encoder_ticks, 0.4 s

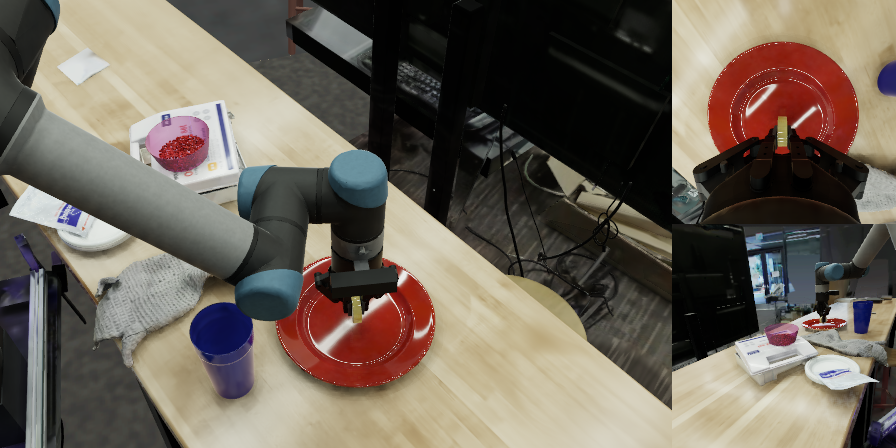R joints -200 -60 99 -130 -90 80, 627 -83 48, 1 0 -100, -98 18 -1, 13. Camera 418 -665 924, 19 64 -74, 96 -29 0
-226,1370,3178,568,1026,2962,13

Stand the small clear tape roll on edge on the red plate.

-226,1380,3184,557,1025,2961,0
